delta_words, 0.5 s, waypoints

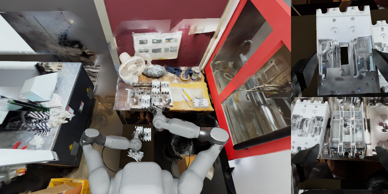R 65 1093 519, -1 72 69, 100 1 1, 84. L -99 1396 366, 0 86 50, 100 0 -1, 74. Camera 1229, -2 87 49, 100 2 0

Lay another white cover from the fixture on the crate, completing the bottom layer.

R right 1 up 1 away 1 tipaway 0 open 1 L down 2 near 2 tipaway 0 close 41
